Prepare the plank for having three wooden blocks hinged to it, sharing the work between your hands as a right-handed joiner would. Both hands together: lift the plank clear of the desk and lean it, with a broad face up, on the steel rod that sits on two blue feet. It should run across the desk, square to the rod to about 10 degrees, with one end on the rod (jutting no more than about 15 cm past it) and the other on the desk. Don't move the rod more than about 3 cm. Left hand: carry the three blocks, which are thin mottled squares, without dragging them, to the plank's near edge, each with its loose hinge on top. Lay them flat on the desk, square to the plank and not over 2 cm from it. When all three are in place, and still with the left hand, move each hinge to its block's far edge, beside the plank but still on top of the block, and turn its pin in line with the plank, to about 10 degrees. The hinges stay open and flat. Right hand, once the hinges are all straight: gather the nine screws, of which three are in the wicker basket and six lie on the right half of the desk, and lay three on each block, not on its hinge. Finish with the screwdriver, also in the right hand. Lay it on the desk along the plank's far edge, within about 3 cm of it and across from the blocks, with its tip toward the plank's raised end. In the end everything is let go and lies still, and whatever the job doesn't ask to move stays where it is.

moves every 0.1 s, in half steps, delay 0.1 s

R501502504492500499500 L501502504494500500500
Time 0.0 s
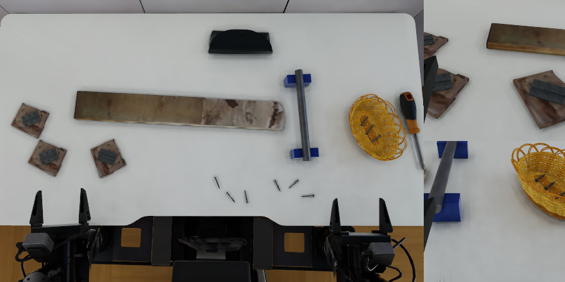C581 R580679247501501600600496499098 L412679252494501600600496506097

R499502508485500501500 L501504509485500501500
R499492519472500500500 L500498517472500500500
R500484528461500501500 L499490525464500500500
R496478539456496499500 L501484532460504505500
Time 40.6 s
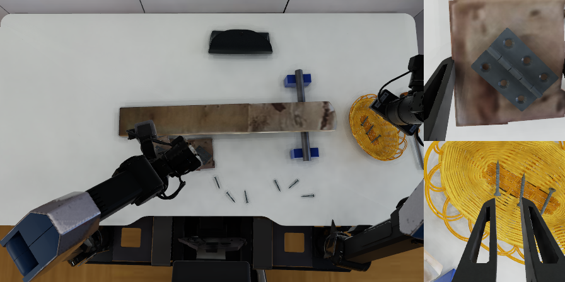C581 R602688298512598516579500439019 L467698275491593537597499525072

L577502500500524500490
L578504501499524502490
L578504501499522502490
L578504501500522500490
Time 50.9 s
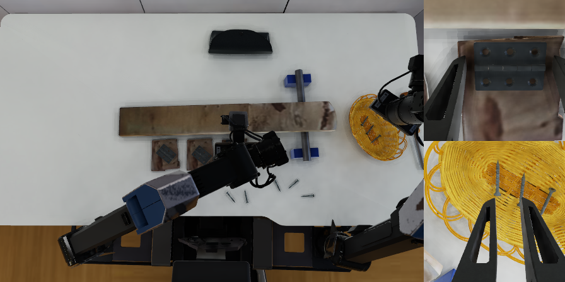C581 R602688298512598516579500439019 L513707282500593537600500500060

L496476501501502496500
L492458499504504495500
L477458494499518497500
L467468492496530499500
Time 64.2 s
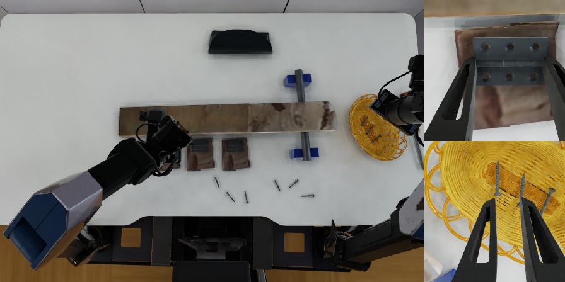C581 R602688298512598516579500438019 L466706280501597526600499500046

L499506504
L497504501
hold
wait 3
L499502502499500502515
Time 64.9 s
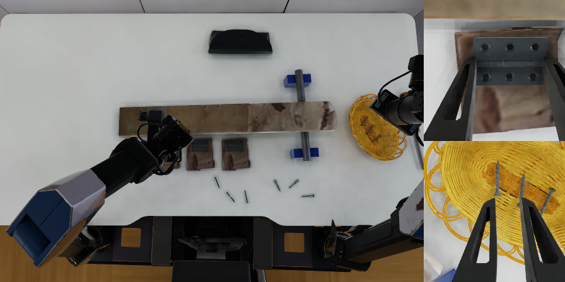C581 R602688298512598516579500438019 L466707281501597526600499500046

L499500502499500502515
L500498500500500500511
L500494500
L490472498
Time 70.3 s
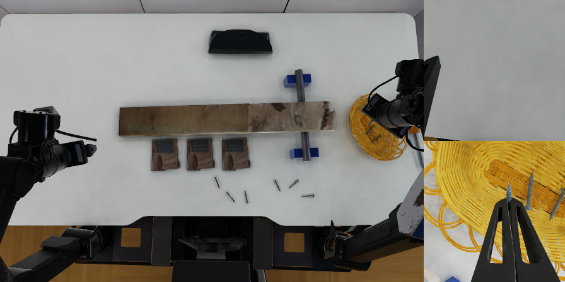C581 R600693297513598514578499438004 L417682275496597526598500518094

R502454505
R502478505
R502492501
R502494501
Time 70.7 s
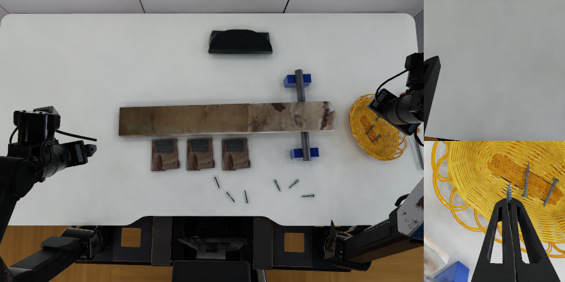C581 R600686297513598515578499438004 L417682275496597526598500518094

R502494501
R502496501
R502496501
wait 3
R494500504502498501496
R479502516502496501496
R455504530504492501496
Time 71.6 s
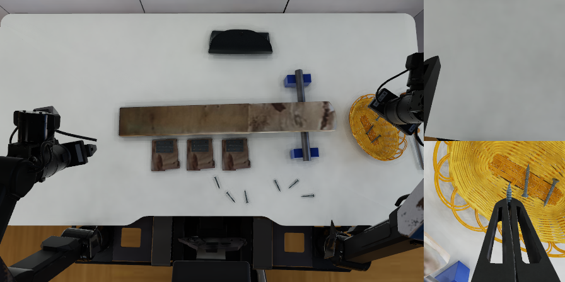C581 R599685298513598517579500438004 L417682275496597526598500518094

R425506547508486503496
R398512557508482503496
R372514560509478505496
R345518558510476508496
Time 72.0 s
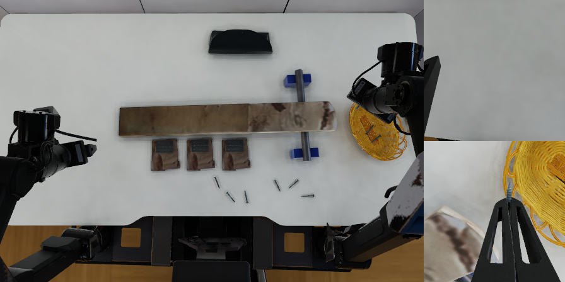C581 R585685306510597523583505445004 L417682275496597526598500518094

R321520547509474510496
R299524531509470510496
R283526512507468511496
R273528487506466513496
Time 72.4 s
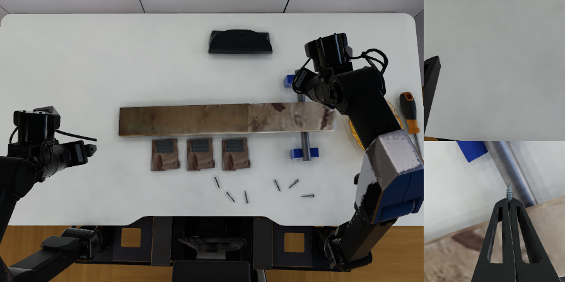C581 R546687315497594533591516461004 L417682275496597526598500518094

R266532464505466517496
R270534435501468515496
R280532415501468515496
R295532397499468515496
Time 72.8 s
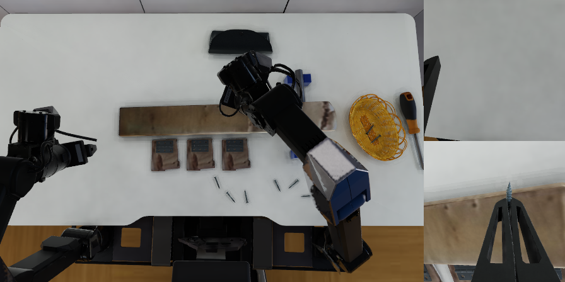C581 R503690306479591535594529480004 L417682275496597526598500518094

R317532384497470514496
R341530380496474511496
R368528384497478509496
R397526398495482509496
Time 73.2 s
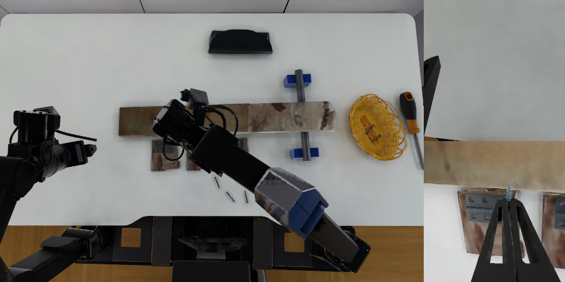C581 R472693284465589529592538494004 L417682275496597526598500518094

R427522420496486505496
R456516452497490503496
R480510480
R494508498
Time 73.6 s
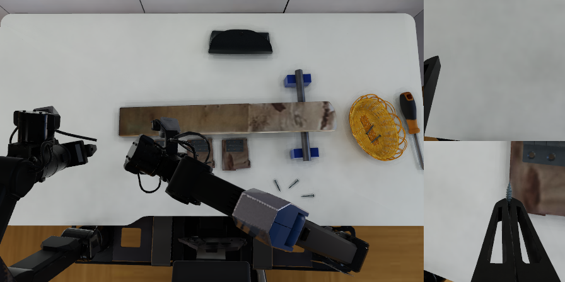C581 R462695273460589524591541501004 L417682275496597526598500518094

R497506501
R498506499
R498506499
R497506501
R499504502
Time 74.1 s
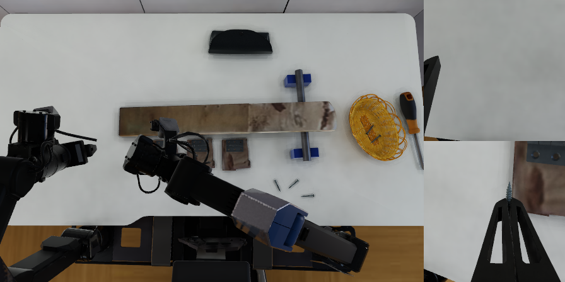C581 R461696273460588524591541501004 L417682275496597526598500518094

R500504500
hold
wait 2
R499520496498500493496
R499540491496498488496
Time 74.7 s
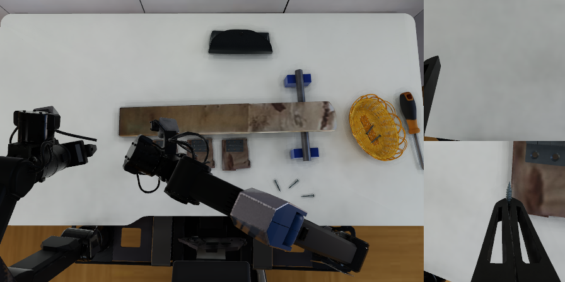C581 R461696273461589524592540500004 L417682275496597526598500518094

R497552490496498488496
R499552491495498490496
R499540491498498495496
R499528496
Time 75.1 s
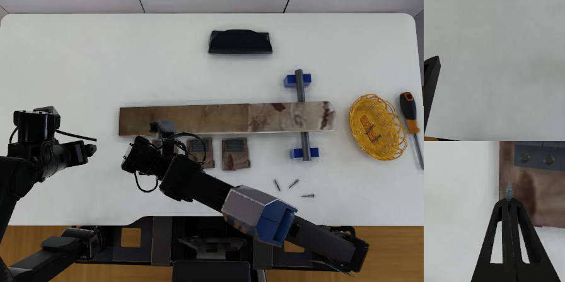C581 R461704272465591521593536500004 L417682275496597526598500518094

R501514496501500498514
R501502498501500498508
R499496497
R499496497
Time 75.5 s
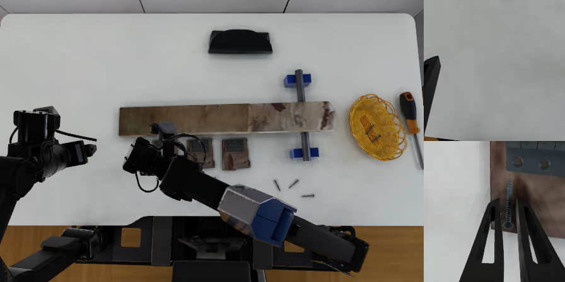C581 R461706272466592521594534499012 L417682275496597526598500518094

R509474499
R519452501
R528434504501500503504
R533422508
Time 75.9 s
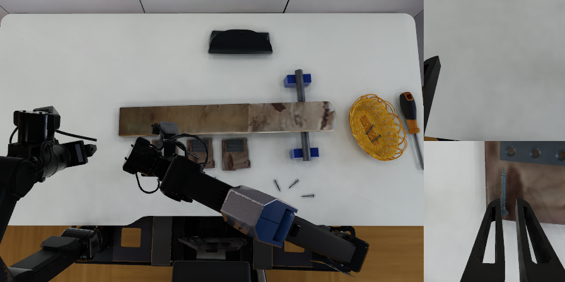C581 R464701271468592520594533500013 L417682275496597526598500518094

R526446510
R512470507
R501488503
R502496501
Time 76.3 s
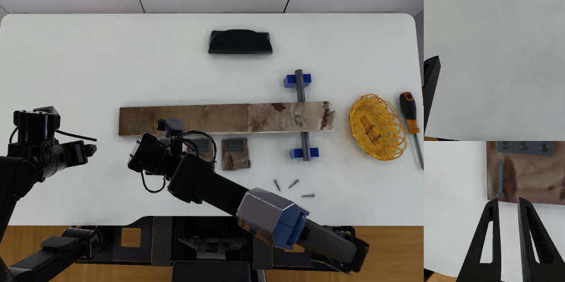C581 R467695272466592521594535499015 L417682275496597526598500518094

hold
hold
hold
R507498509
R525496530501504498500
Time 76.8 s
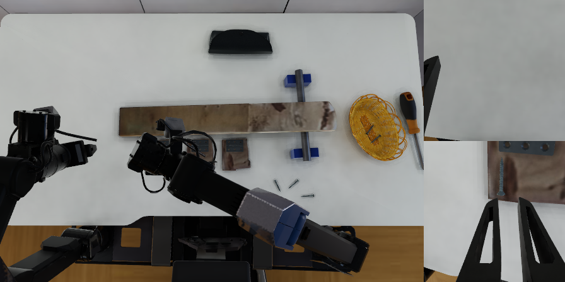C581 R467694272466592521594535500015 L417682275496597526598500518094

R551492559502510494500
R581488587503518492500
R613486605503524491500
R643484616504528489500
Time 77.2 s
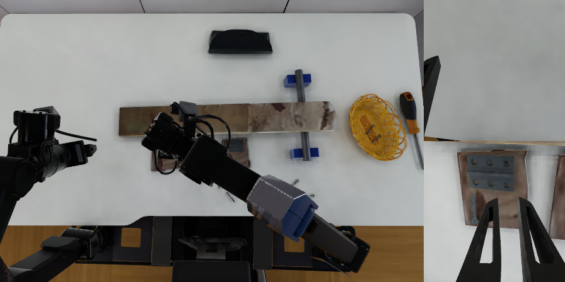C581 R480694286472593525595530493015 L417682275496597526598500518094

R669478615502530488500
R691476608502532488500
R713476593500536487500
R725476572500538487500
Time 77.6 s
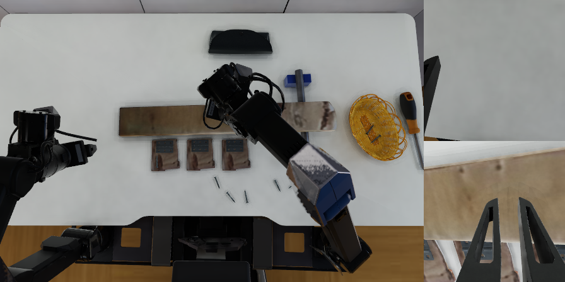C581 R515692306487595528595521475015 L417682275496597526598500518094

R732474546498538489500
R730476518496538488500
R722478494495538490500
R708482467493536491500
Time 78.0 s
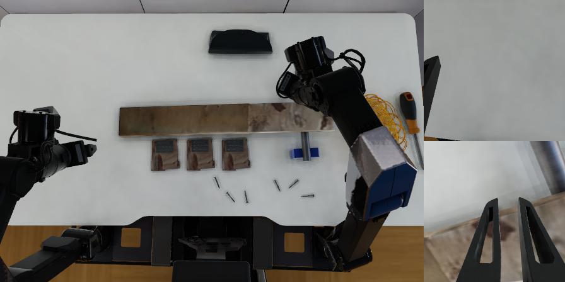C581 R559689312502596527588511453015 L417682275496597526598500518094

R691484450493534491500
R668488438494530493500
R640490432493528495500
R614490433495526496500
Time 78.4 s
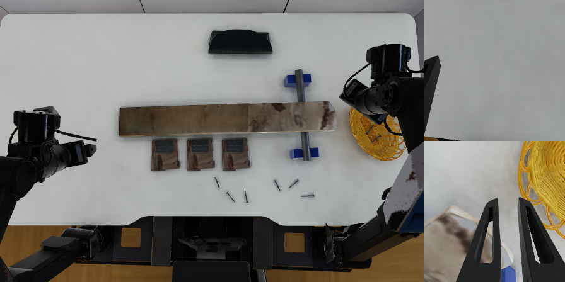C581 R592688302511598519577504437015 L417682275496597526598500518094

R588492440495520496500
R562494452497516497500
R537496469499510497500
R516498485
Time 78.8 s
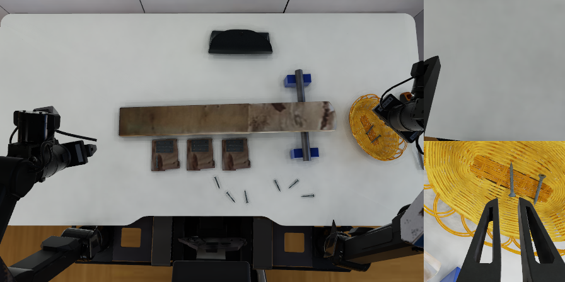C581 R604687293514598515570501429015 L417682275496597526598500518094

R506498496
hold
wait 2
R499522497500496500500
R494544498500492500500
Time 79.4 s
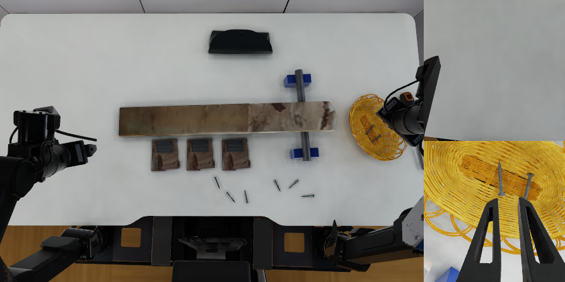C581 R605688292515598516571501430015 L417682275496597526598500518094

R490560492497490501500
R488562493497488501500
R489556494497492501500
R493550495498496499500
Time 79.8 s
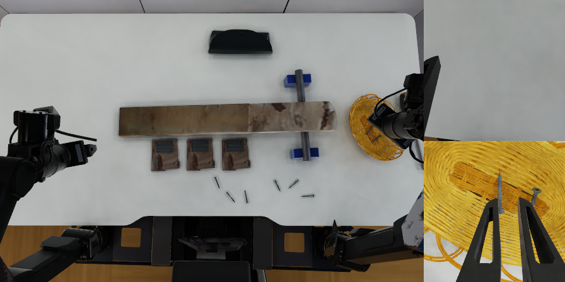C581 R605699291514598516575500433015 L417682275496597526598500518094

R494540498
R494532498
R494518500499498502484
R494510500499498502484
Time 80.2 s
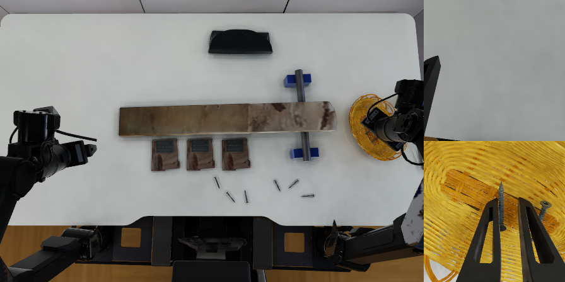C581 R604704291514598517575500434010 L417682275496597526598500518094

R496504501497498501495
R496504499
R496504499
R495506496
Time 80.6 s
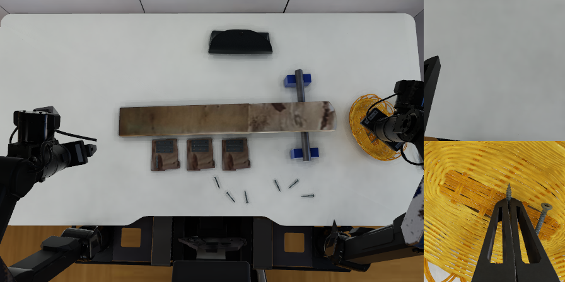C581 R604705291514598517575500434004 L417682275496597526598500518094

R496486499
R496468501
R499452504
R502442507
R502434505505500498497
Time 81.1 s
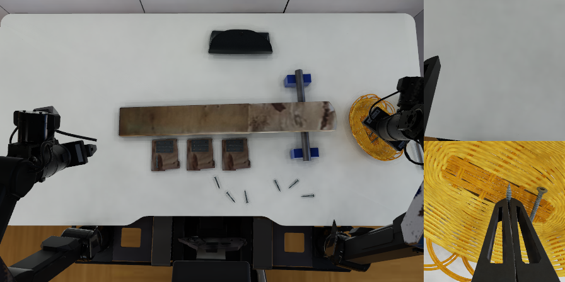C581 R604699290513598513576499435004 L417682275496597526598500518094

R501432504505500498497
R501454504
R502478505
R502492501
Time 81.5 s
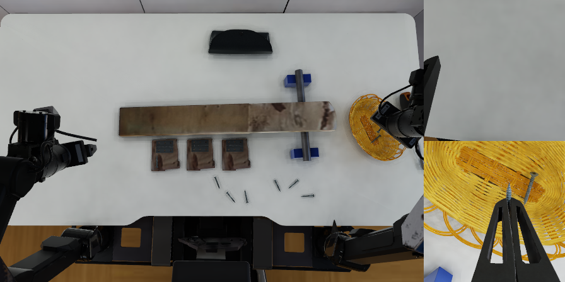C581 R604691291513598515576499435004 L417682275496597526598500518094

R502494501
R502494501
R502494501
R502496501
R500496500
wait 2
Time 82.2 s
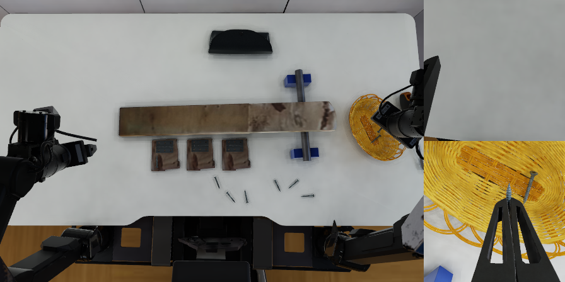C581 R604690291514598515576500435004 L417682275496597526598500518094

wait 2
R475496497501496503497
R451490493503492503497
R431490490503488503497
R424494487503486503497
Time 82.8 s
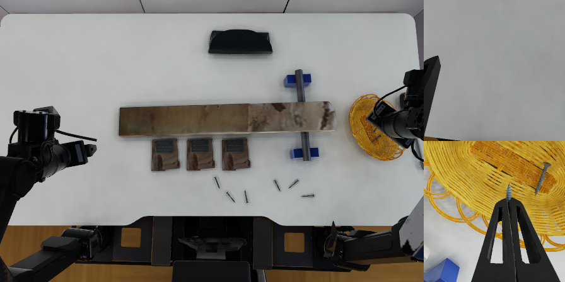C581 R597689291512598518578502438004 L417682275496597526598500518094

R424496487503486503497
R424496487503486503497
R424498487502486505497
R424502487502486505497
